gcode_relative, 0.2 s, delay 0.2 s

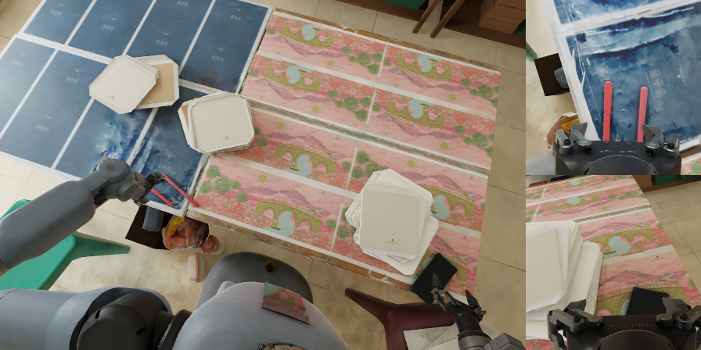R 271 -501 131, 74 -2 -68, -13 -99 -11, 103. L 258 469 62, 11 5 -99, 94 -33 9, 79. Camera 163 57 994, 27 8 -96, 31 -95 1

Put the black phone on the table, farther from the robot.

T1 G91 G1 X1.1 Y-7.6 Z-21.9 A-0.1 B5.5 C-4.8 S103.2
T2 G91 G1 X0.0 Y0.0 Z0.0 A0.0 B0.0 C0.0 S79.9
